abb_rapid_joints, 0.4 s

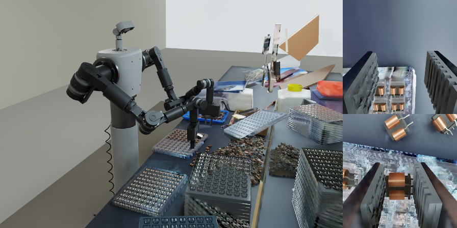R joints -37 93 34 -67 41 102 49, 491 -50 57, 1 1 -100, 7 -100 -1, 20. L joints -116 -98 124 -100 -11 125 -123, 511 255 91, 0 -1 -100, 99 -12 0, 33. Camera 945 -1677 874, -32 88 -34, 94 34 0
T_ROB_R: MoveAbsJ [-37.1,93.3,34.4,-67.3,40.6,101.7,49.1], vmax, fine, tool0;
T_ROB_R: g_MoveTo 19.6;
T_ROB_L: MoveAbsJ [-116.0,-97.6,123.6,-99.6,-10.6,125.0,-122.7], vmax, fine, tool0;
T_ROB_L: g_MoveTo 32.8;

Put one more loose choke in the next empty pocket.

T_ROB_R: MoveAbsJ [-38.9,91.1,34.5,-72.2,40.6,103.3,59.9], vmax, fine, tool0;
T_ROB_R: g_MoveTo 14.0;
T_ROB_L: g_MoveTo 32.3;
